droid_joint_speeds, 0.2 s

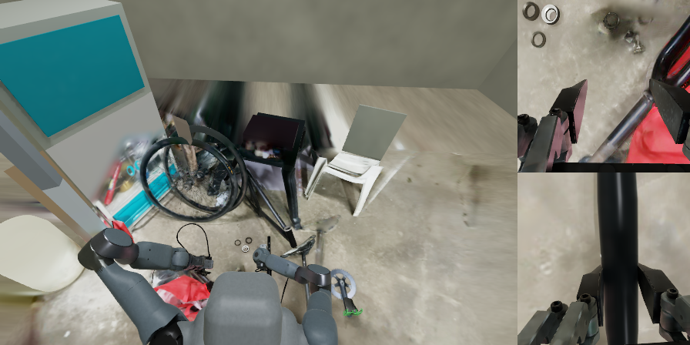R joints -15 74 -60 61 119 -29 63, 459 -115 43, 10 -20 -97, 1 -98 20, 29. L joints 122 43 -38 -113 -49 2 4, 382 222 274, 23 -35 -91, -97 0 -24, 52. Camera -83 -20 1555, 68 0 -73, 2 -100 3

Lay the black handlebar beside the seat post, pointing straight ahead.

[0.02, 0.12, -0.20, -0.26, 0.00, 0.06, -0.22, 1.00, 0.00, 0.00, 0.00, 0.00, 0.00, 0.00, 0.00, 0.48]
